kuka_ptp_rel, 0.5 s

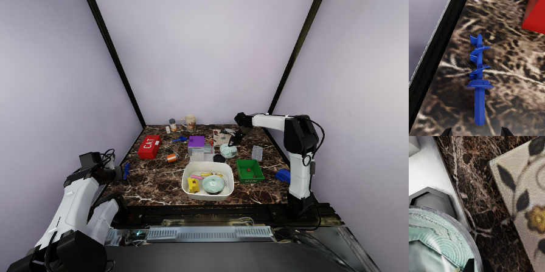R joints 23 118 94 -52 -25 -37, 387 -166 83, 4 47 -88, 89 -42 -18, 9. L joints 31 32 23 -45 7 9, 173 479 81, 55 20 -81, 33 -94 -1, 42. Camera -170 14 643, 76 -1 -65, -1 -100 0

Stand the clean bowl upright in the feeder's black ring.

R: PTP_REL {A1 1.77, A2 1.90, A3 0.63, A4 0.66, A5 -0.21, A6 -1.20}
R: GRIP(0.0)
L: GRIP(41.6)
